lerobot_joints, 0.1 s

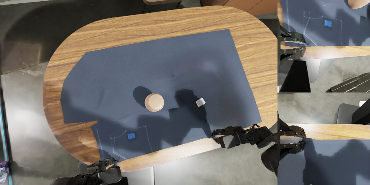R joints 22 -58 3 -75 31 -24 60, 180 -514 32, -12 13 -98, 98 18 -10, 9. L joints 19 37 -53 -125 -21 52 -29, 80 16 30, 1 -47 -88, -98 -19 9, 9. Camera 298 3 849, 15 -14 -98, -3 -99 14
{"right_j1.pos": 21.7, "right_j2.pos": -58.2, "right_j3.pos": 3.1, "right_j4.pos": -75.4, "right_j5.pos": 30.6, "right_j6.pos": -24.4, "right_j7.pos": 59.5, "right_grip.pos": 10, "left_j1.pos": 18.7, "left_j2.pos": 37.4, "left_j3.pos": -53.5, "left_j4.pos": -125.4, "left_j5.pos": -20.7, "left_j6.pos": 52.1, "left_j7.pos": -29.1, "left_grip.pos": 10}

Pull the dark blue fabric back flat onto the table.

{"right_j1.pos": 23.0, "right_j2.pos": -58.6, "right_j3.pos": 2.7, "right_j4.pos": -75.4, "right_j5.pos": 30.7, "right_j6.pos": -24.4, "right_j7.pos": 59.2, "right_grip.pos": 0, "left_j1.pos": 19.2, "left_j2.pos": 37.2, "left_j3.pos": -53.9, "left_j4.pos": -125.3, "left_j5.pos": -21.0, "left_j6.pos": 51.8, "left_j7.pos": -28.5, "left_grip.pos": 0}
